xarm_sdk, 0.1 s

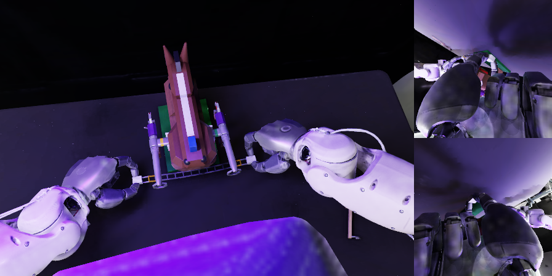R 450 -132 54, -2 32 -95, -100 -5 0, 13, tips -45 -81 192, -43 -105 196, -27 -77 97, -7 -80 92, 12 -87 82. L 434 140 54, 6 -56 -82, 99 11 0, 12, tips -44 81 186, -43 108 192, -27 81 96, -7 82 90, 12 88 79. Camera 173 13 798, 42 -6 -91, -13 -99 0
right.set_servo_cartesian([450.1, -131.8, 54.1, 179.8, 18.9, -87.2])
right.set_gripper_position(121)
right.move_thumb(-44.8, -80.8, 191.9)
right.move_index(-42.8, -104.7, 196.4)
right.move_middle(-27.4, -77.1, 97.1)
right.move_ring(-7.3, -79.7, 92.2)
right.move_little(11.9, -86.7, 81.8)
left.set_servo_cartesian([434.1, 140.4, 53.6, 179.8, 34.5, 96.0])
left.set_gripper_position(112)
left.move_thumb(-43.5, 80.6, 186.2)
left.move_index(-42.7, 107.6, 192.0)
left.move_middle(-26.7, 80.8, 96.2)
left.move_ring(-7.1, 82.0, 89.5)
left.move_little(12.1, 88.2, 79.0)

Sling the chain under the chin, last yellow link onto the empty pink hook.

right.set_servo_cartesian([462.9, -129.7, 55.1, 179.8, 19.0, -87.0])
right.set_gripper_position(0)
right.move_thumb(-44.8, -80.6, 191.9)
left.set_servo_cartesian([447.9, 141.7, 53.4, 179.8, 34.5, 96.0])
left.set_gripper_position(0)
left.move_thumb(-43.6, 80.5, 186.2)
left.move_middle(-26.6, 80.8, 96.3)
